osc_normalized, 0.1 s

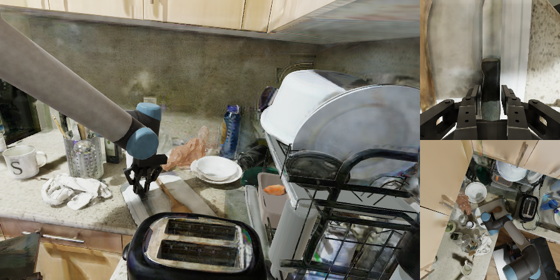R 513 244 39, -11 0 -99, -99 -5 11, 27. Camera 352 -403 519, 51 77 -39, 85 -51 10

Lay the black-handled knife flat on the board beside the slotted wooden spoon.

[0.000, 0.000, 0.000, 0.000, 0.000, 0.000, 1.00]
